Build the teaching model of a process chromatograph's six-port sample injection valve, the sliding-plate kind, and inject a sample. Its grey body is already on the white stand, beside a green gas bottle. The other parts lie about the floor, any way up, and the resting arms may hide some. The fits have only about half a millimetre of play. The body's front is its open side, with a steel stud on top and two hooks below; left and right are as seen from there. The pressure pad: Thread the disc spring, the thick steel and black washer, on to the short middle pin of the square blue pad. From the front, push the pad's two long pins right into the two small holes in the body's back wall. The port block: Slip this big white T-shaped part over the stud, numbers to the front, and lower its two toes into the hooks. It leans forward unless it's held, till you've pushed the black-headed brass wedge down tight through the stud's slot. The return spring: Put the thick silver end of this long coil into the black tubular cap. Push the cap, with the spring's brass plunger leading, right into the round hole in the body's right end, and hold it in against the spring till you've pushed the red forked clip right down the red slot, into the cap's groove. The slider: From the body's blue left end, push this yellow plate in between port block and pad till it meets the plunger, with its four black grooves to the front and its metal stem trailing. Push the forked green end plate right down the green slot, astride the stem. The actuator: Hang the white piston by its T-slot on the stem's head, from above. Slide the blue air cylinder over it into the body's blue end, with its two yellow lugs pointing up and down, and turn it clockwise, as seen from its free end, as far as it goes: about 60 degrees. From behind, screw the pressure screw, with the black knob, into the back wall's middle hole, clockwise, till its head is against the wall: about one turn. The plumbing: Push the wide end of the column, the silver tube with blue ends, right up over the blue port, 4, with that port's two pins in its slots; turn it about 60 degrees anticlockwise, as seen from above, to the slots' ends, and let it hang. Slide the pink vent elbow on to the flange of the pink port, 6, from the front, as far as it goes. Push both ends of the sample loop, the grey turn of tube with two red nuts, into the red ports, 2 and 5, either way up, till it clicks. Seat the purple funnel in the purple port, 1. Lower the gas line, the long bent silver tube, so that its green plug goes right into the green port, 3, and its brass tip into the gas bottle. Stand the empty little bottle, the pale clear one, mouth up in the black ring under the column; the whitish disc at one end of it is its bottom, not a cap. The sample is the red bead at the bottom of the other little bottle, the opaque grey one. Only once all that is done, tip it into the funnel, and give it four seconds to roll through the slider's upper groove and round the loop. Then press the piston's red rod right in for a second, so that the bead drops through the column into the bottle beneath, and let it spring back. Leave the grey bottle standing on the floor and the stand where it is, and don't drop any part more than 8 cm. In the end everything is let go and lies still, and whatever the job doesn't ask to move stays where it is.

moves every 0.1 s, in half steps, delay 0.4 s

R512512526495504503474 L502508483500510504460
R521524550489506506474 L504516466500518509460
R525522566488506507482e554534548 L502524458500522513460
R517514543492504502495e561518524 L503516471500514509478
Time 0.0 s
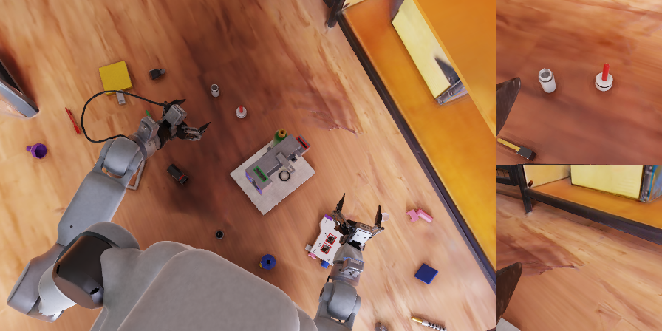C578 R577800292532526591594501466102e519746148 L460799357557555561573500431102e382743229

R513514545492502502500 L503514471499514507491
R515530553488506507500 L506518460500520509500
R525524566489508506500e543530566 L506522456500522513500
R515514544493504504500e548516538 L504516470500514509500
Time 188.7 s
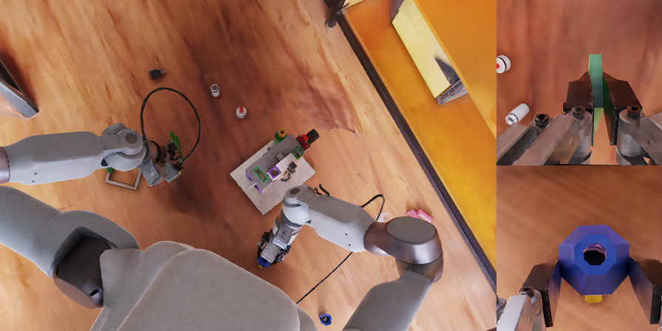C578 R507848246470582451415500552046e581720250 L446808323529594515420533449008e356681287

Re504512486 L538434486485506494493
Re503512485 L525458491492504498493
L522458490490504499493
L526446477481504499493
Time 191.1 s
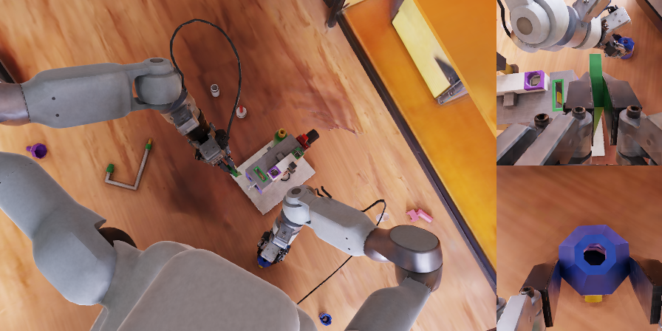C578 R507849246470582451415500552046e582724245 L489756299551570450420516442008e374665309

L531508503491500505493
L526506502493500504493
L519506501494500501493
L516506500494500501493
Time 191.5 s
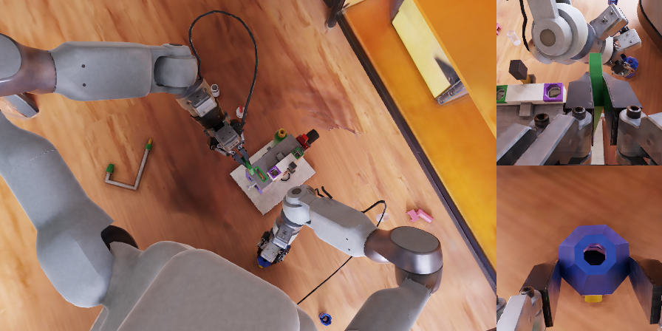C578 R507849246470582451415500552046e582725244 L497754303551566445422508438008e390650318

L514504501
L514504501496500502493
L513504500
Re500508491 L513504500496500502493
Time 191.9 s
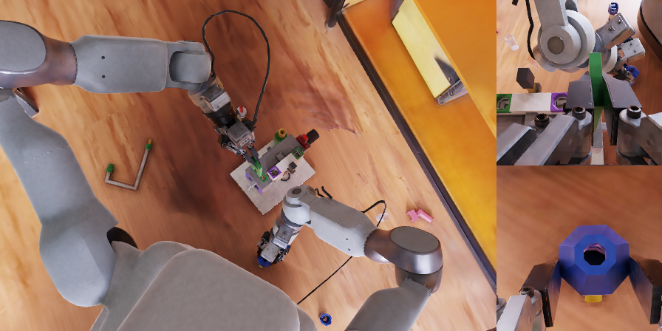C578 R507849246470582451415500552046e582725244 L502755303550564442422504437008e398650323

Re501508490 L509502500
L500504500
L497504499
hold
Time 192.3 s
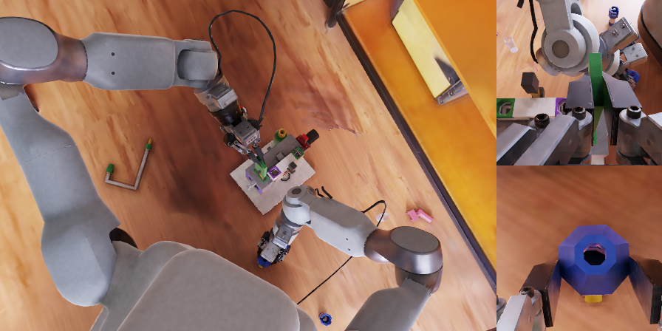C578 R507849246470582451415500552046e582725244 L505755303549563440422501437008e402650324

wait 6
L498508501
L498514501501500502493
L498512501
L500508500
L500508500
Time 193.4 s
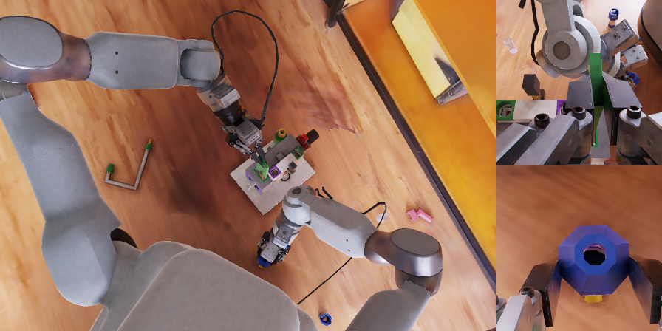C578 R507849246470582451415500552046e582726243 L506755303549563440422501437008e403651325

L500510500
L502510499
L502508499
L502508499
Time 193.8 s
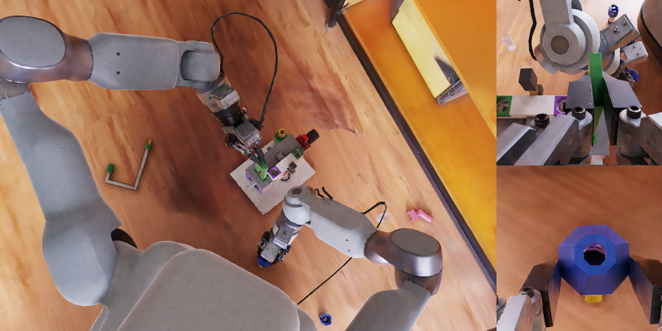C578 R507849246470582451415500552046e582726243 L505757304549563440422500437008e404651325

L501504502
hold
hold
hold
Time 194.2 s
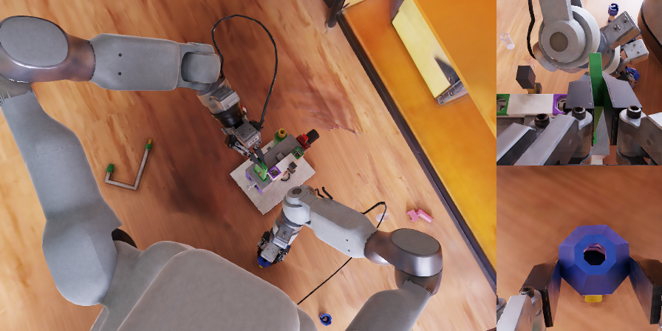C578 R507849246470582451415500552046e582726243 L505759304549563440422500437008e404652326

hold
L502506499500502500508
L502510499
L500512500
L500512500
L500514500
L500516500
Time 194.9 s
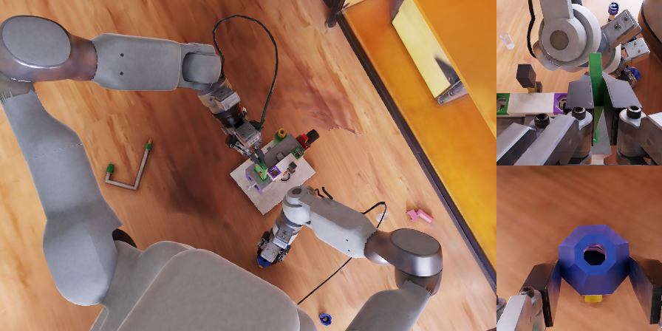C578 R507849246470582451415500552046e582726243 L505760304548563439422500438008e405652326

L501518502
L503520501
L503520501
L500520500
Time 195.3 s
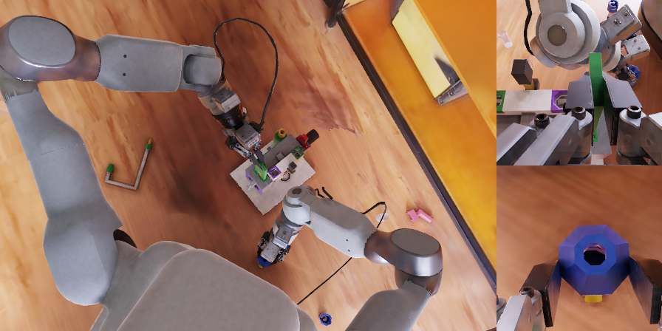C578 R507849246470582451415500552046e582726243 L505763304548563439422500438008e406654327

L500520500
L501520502
L501520502
L501520502e497518504
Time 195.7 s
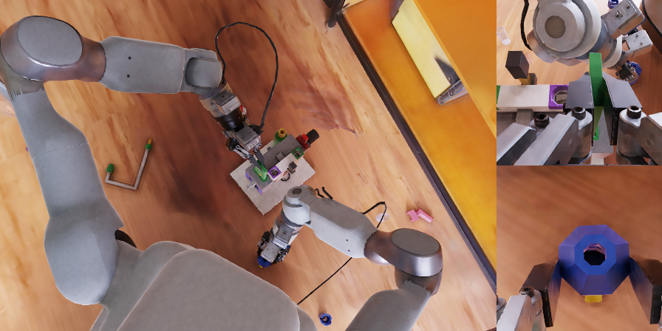C578 R507849246470582451415500552046e582726243 L505767303548563439422500438008e408656328

L501520502e497518504
L501518502
L501516502
L501516502
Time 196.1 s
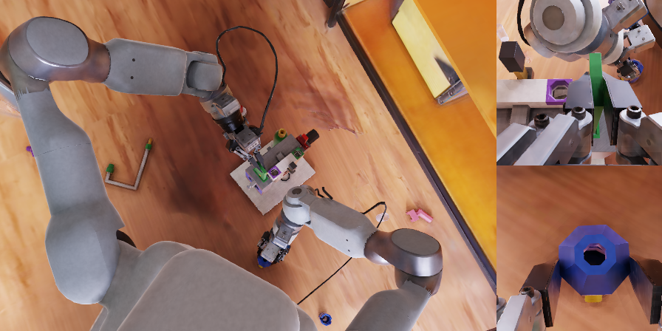C578 R507849246470582451415500552046e582726243 L505770303548563439421500438008e409658329

L501514502
L501514502
L501516502
L501516502
